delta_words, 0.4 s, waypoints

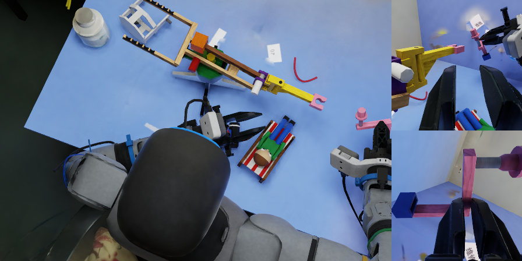R 368 857 197, 23 36 90, -24 -88 41, 8. L 122 845 206, 96 -17 23, 24 0 -97, 22. Camera 1008, 0 98 22, 100 0 0

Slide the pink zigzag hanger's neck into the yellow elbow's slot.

R left 55 down 12 away 40 tipaway 19 ccw 15 tipleft 17 close 8 L tipaway 0 close 1
